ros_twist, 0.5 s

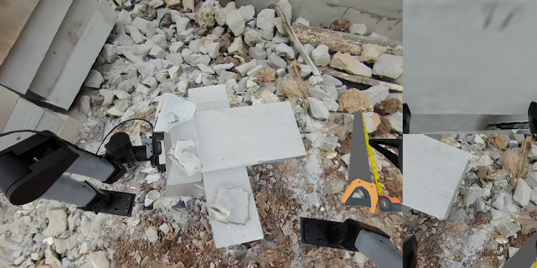R 244 -368 418, 51 39 -76, 61 -79 1, 98. L 208 156 178, 27 -93 -23, -96 -27 -1, 97. Camera 61 -2 822, 32 11 -94, 13 -99 -7

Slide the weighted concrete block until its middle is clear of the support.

right_twist: {linear: {x: 0.000, y: 0.000, z: 0.000}, angular: {x: 0.00, y: 0.00, z: 0.00}}
right_gripper: {position: 0.098}
left_twist: {linear: {x: 0.007, y: -0.023, z: -0.001}, angular: {x: 0.00, y: -0.01, z: 0.00}}
left_gripper: {position: 0.098}
